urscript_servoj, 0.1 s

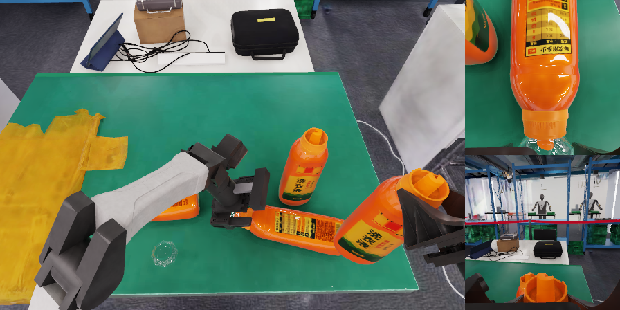R joints -48 50 36 27 -58 11, 289 -349 375, 98 18 11, 18 -98 -2, 49. L joints -36 148 124 -53 26 62, 404 -90 34, -9 -48 -87, -98 18 1, 74. Camera 108 -92 715, 58 0 -81, 2 -100 1
servoj([-0.8340, 0.8796, 0.6309, 0.4639, -1.0046, 0.1977]) # right
rq_move(88) # right
servoj([-0.6250, 2.5841, 2.1625, -0.9219, 0.4551, 1.0761]) # left
rq_move(1) # left

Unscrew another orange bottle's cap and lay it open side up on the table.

rq_move(231) # right
servoj([-0.6232, 2.5790, 2.1516, -0.9148, 0.4568, 1.0736]) # left
rq_move(0) # left
